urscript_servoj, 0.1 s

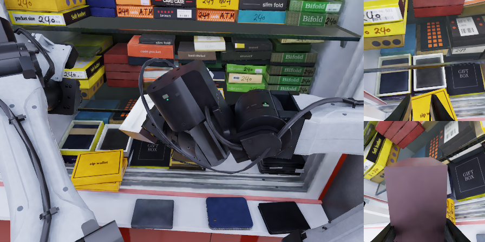R joints 86 65 62 -29 49 73, 145 76 291, 78 52 -35, 15 -69 -70, 40. L joints 42 39 68 -68 33 27, 188 274 300, 85 2 -53, 0 -100 -4, 18. Camera -228 -1 538, 83 7 -55, 10 -99 2
servoj([1.5091, 1.1306, 1.0908, -0.5065, 0.8467, 1.2745]) # right
rq_move(150) # right
servoj([0.7300, 0.6854, 1.1807, -1.1783, 0.5808, 0.4631]) # left
rq_move(208) # left

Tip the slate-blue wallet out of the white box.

servoj([1.5230, 1.1733, 0.9720, 0.0633, 1.0794, 1.3231]) # right
rq_move(160) # right
rq_move(206) # left
